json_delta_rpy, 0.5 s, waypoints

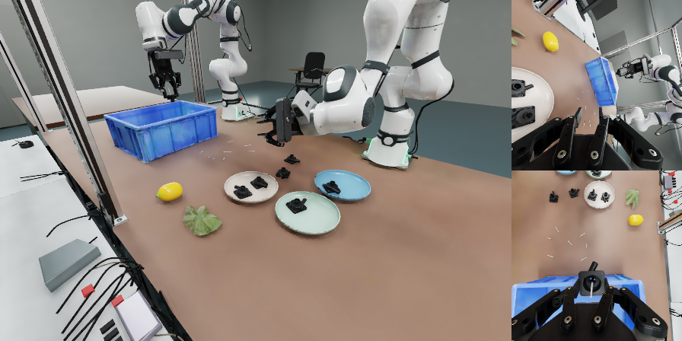R 570 -285 284, 2 24 -97, 100 6 4, 54. L 513 206 225, 3 -95 -32, -30 -32 90, 40. Camera 1082 696 479, -64 -59 -49, -67 74 0

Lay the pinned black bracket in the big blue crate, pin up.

{"right": {"position": {"x": 55.1, "y": -127.9, "z": -35.6}, "rotation": {"roll": -14.1, "pitch": 1.4, "yaw": 0.1}, "grip": 0.15}, "left": {"position": {"x": -33.1, "y": 94.4, "z": -36.0}, "rotation": {"roll": 25.1, "pitch": -4.0, "yaw": -6.0}}}
